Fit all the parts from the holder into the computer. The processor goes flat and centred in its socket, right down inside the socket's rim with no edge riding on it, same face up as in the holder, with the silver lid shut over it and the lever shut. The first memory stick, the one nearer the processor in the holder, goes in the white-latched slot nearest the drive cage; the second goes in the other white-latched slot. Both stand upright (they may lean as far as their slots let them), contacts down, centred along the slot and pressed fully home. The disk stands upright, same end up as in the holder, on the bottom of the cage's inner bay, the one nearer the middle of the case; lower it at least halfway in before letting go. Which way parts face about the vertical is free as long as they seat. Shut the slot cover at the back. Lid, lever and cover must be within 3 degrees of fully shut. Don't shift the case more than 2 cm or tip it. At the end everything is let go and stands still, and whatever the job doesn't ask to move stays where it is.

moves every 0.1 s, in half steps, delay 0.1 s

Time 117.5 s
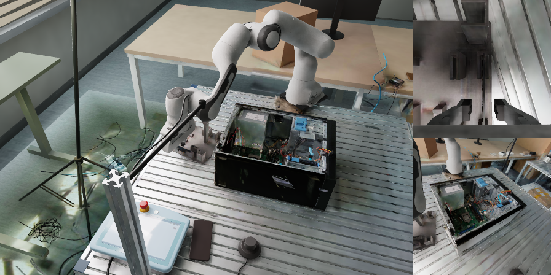C540 R470739514500600499446499416031e555636581

R501496502
R502498503
R504498502
R504498502
R504498502
R504498502
R502498503
R502498503
R502498503
R502498503
R502498503
R500498504
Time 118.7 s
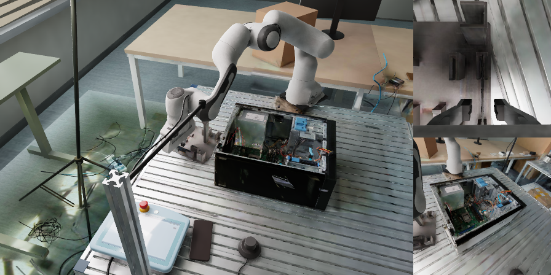C540 R470739514500600499447500416031e555636581

R500498504
R499498503503500501469
R499498503503500501469
R501498502500502500484
hold
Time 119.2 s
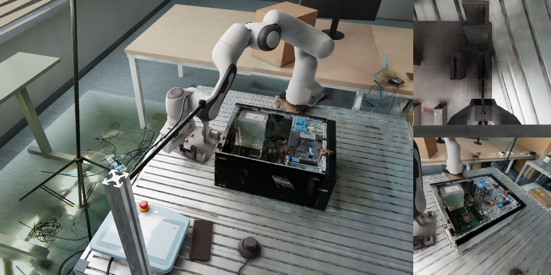C540 R470739514500600500447500415003e555636581

hold
hold
R500478500
R500456500
R503418501500512500497
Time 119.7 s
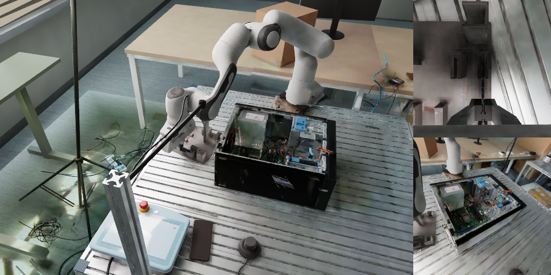C540 R470737514500600500447500415003e555634581

R504386500500522500497
R507360500499530498497
R510344501499536498497
R515342502497540495497
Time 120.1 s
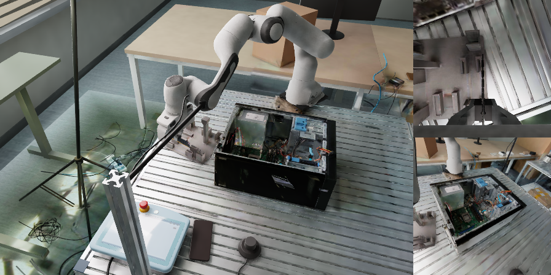C540 R468718514498600502437500422003e558625583

R519344500496544493497
R541358494494548494497
R560370484494552494497
R586412475494546494497
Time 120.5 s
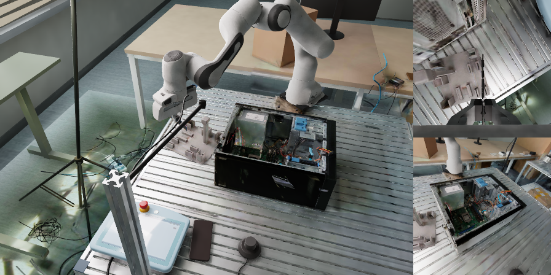C540 R470694514498600502421499439003e564613585

R602446472494540494497
R610472472495536496497
R584490481495526496497
R580498481493524497497
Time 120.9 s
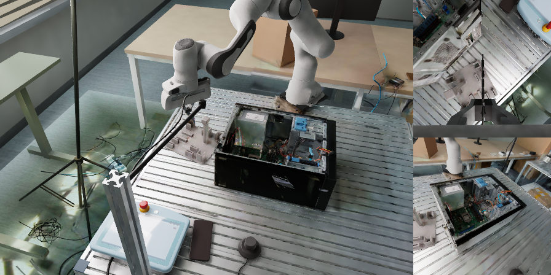C540 R484686511499600503411501454003e572603586

R581502478492526498497
R588502476492528498497
R575502477492524498497
R580498474490524499497
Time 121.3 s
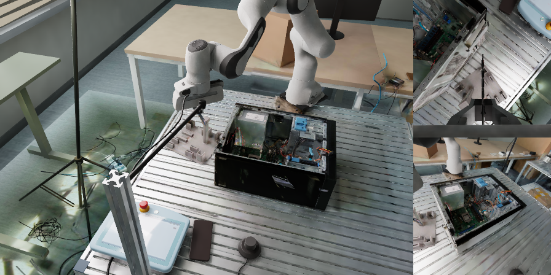C540 R494686509500600504407501463003e577598586

R583496474490526499497
R591496472490528499497
R577496476492522498497
R579496475492522498497
